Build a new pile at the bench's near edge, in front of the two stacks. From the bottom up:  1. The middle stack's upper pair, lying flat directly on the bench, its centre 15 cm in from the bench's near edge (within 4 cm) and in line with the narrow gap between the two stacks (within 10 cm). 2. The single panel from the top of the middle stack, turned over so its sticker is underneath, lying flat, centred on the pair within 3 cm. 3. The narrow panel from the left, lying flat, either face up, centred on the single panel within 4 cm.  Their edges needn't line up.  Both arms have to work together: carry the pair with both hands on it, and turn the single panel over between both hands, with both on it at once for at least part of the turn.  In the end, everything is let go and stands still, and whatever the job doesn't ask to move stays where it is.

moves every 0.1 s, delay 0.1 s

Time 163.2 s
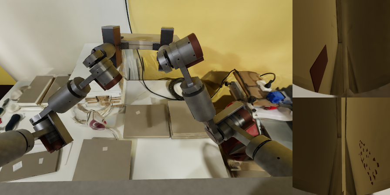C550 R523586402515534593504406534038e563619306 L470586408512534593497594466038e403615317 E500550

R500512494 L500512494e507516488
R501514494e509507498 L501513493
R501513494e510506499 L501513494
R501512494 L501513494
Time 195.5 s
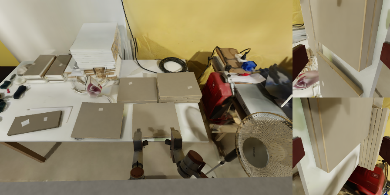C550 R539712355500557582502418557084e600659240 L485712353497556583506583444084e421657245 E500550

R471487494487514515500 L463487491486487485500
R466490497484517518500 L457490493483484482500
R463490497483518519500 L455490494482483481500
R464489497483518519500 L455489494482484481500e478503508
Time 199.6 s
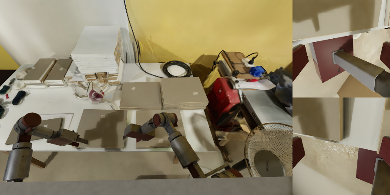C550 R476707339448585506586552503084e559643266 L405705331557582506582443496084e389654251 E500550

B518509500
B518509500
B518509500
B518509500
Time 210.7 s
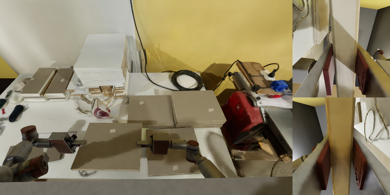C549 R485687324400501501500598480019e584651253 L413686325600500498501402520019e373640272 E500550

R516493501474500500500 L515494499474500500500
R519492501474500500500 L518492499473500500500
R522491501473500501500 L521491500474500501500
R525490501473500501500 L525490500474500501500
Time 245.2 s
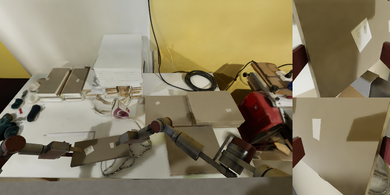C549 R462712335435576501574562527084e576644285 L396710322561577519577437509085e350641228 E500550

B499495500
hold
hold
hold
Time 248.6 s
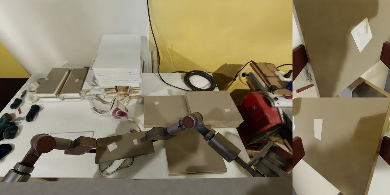C550 R500701331435576503574562525084e610647274 L434701320562577517577437508085e370650228 E500550

hold
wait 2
R501499500 L503498500
R503499500 L505498501500501500500
R508498499500501500500 L509498501
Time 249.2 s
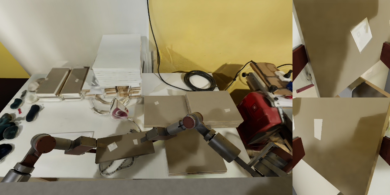C550 R501701331435576503574562525084e611647273 L434701320562577516577437507085e370650228 E500550

R511497499 L513498501
R516497499 L518497501
R519497499 L520497501
R524497499500501500500 L525496502500502500500
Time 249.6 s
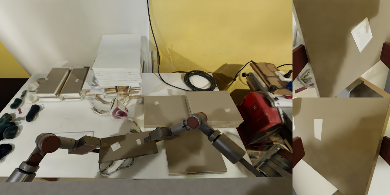C550 R506700331435576504575562525084e615647272 L440700320562577516577437507085e373651229 E500550

R527496499 L528496502
R530497499500502500500 L531496503
R531497499e520500485 L532497502
R533498498 L534497502500502499500
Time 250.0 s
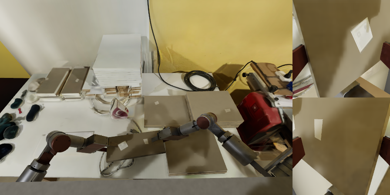C550 R518699331436576505575562523084e624647268 L451699321562577515578437506085e381653233 E500550

R533499498500502501500 L535498503
R535499499 L536498504e531505507
R536499499 L537498503501501500500e533504506
R537499499500501500500 L538498502
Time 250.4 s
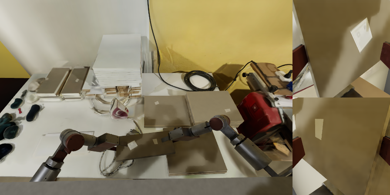C550 R533699330435576506575562522084e634646262 L466699322562577513578437504085e391655236 E500550

R537499499500502500500 L537498503500502500500
R536499498 L537498503
R536499498499501500500 L537498503
R537499499499502500500e517495484 L538498503500501499500
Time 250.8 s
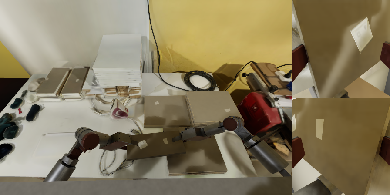C550 R548699330435576507575562521084e644643257 L481699323562578512578437503085e402656240 E500550

R537499499e516495483 L538498503500502499500
R536500498500502500500 L537498503e512497516
R536500499 L537498503501501500500e509497518
R536499499 L537498503
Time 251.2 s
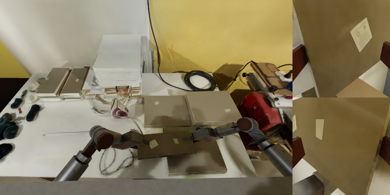C550 R564699330436576508576562519084e651641251 L496699324562577511578437502085e410655245 E500550

R536499498500501500500 L537498503500502500500
R536500499 L536498503e512494521
R535501499500502500500 L536498504e507494522
R533501499 L534500503501502499500
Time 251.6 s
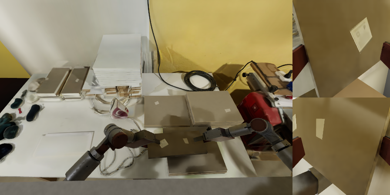C550 R579699330436576510576562518084e658637247 L511699325562578510578437500085e417653252 E500550

R533501498 L534500503
R533502499499501500500e507495491 L534501502
R532502500e505496491 L533501502e508491524
R527504499 L529502502e501491527
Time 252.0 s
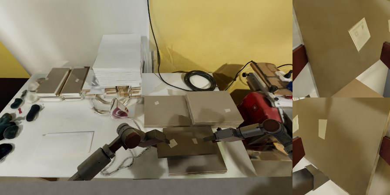C550 R593700330436576510577562517084e663634243 L526701326563577509577437499085e424651258 E500550

R524505499500501501500 L525504504501502500500
R520507499 L521506502
R517508500 L519505502
R512509500 L512508501e502495511
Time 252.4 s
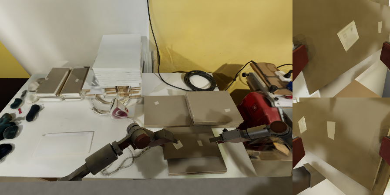C550 R601702329435575511576563517084e664633242 L536702327564576508577436498084e426648265 E500550

R508509500 L508508501e498496512
R504508500 L503509502
R502508500 L502508501
R500500500 L500500500500500500500 B500500500
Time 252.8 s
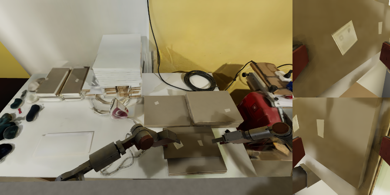C550 R605705330435576511576563516084e664633242 L540704327565576509576435498083e428646268 E500550

R500500500 L500500500
L495501500
L497497500
hold
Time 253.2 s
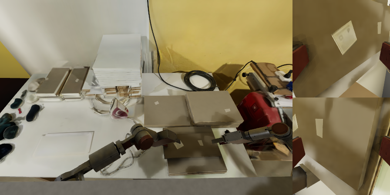C550 R605706330435575511576563516084e664633242 L540703328565575509576435497083e427646268 E500550

hold
hold
R500497500 L500497500
R500494500 L500494500
R501487500 L499487500
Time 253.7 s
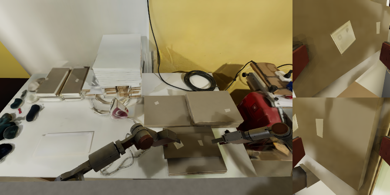C550 R605706330435575511576563516084e664633242 L540702327565575509576435497083e427646268 E500550

R503481500 L497481500
R508475500 L492476500e490499507
R512472500 L487472500e487500507
R517472498 L476472498
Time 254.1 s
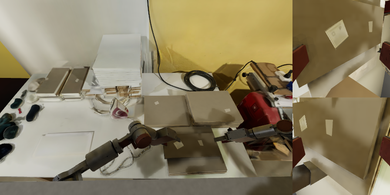C550 R607698329435575510576563516084e668630241 L538694327565575509576435498083e424647269 E500550

R521473497 L468473495
R522475494 L460477493
R522477493 L455479491
R521479493 L456481490
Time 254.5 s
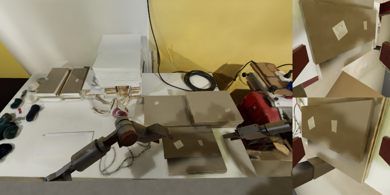C550 R615686328435575511576563517084e673624239 L524682325565575509576435497083e414649268 E500550

R520481493 L459483491e476506487
R514487495 L470488494e486504488
R510491496e502497496 L481492495
R504495498 L491496498
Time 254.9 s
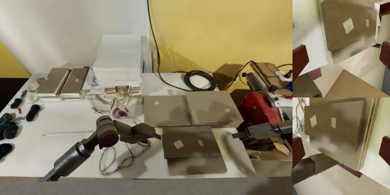C550 R622679326435575511576563516084e678619236 L509676322565575509576435497083e404651264 E500550

L497499500
hold
hold
hold
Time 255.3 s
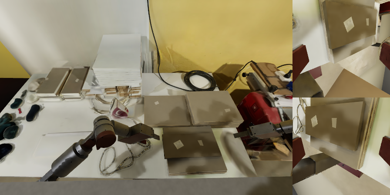C550 R623678326435575511576563516084e678620236 L508675321565575509576435497083e403651264 E500550

hold
hold
hold
hold
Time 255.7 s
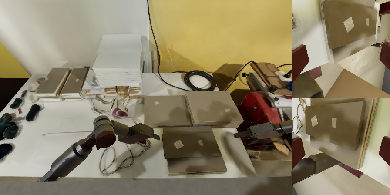C550 R623678326435575511576563516084e678620236 L508675321565575509576435497083e403651264 E500550

hold
hold
hold
hold
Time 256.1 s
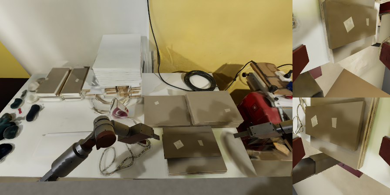C550 R623678326435575511576563516084e678620236 L508675321565575509576435497083e403651264 E500550

hold
hold
hold
hold
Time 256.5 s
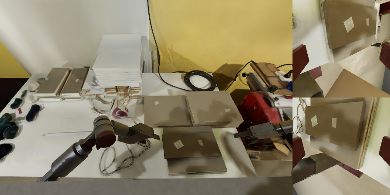C550 R623678326435575511576563516084e678620236 L508675321565575509576435497083e403651264 E500550

done
